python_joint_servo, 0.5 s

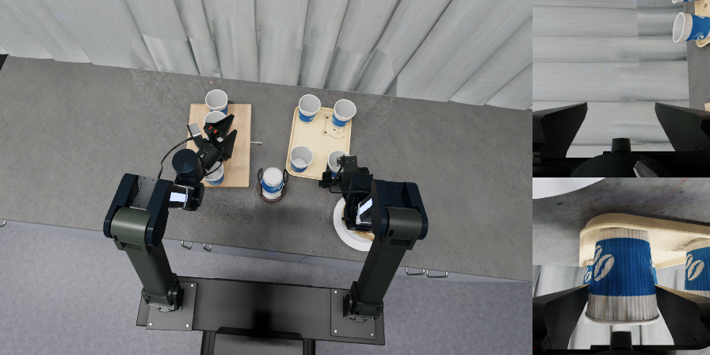R joints -1 127 35 62 -11 -6, 437 -227 72, 86 15 -49, -18 98 0, 71. L joints -8 112 39 76 24 -90, 463 117 256, 86 -52 0, -1 -1 -100, 82. Camera 56 6 1002, 33 1 -94, 6 -100 1
right.servo_j([-0.012, 2.210, 0.604, 1.074, -0.186, -0.101])
right.gripper.move(0.071)
left.servo_j([-0.142, 1.963, 0.676, 1.334, 0.427, -1.572])
left.gripper.move(0.082)

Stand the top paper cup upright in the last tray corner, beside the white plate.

right.servo_j([-0.015, 2.208, 0.604, 1.061, -0.192, -0.105])
right.gripper.move(0.083)
left.gripper.move(0.084)
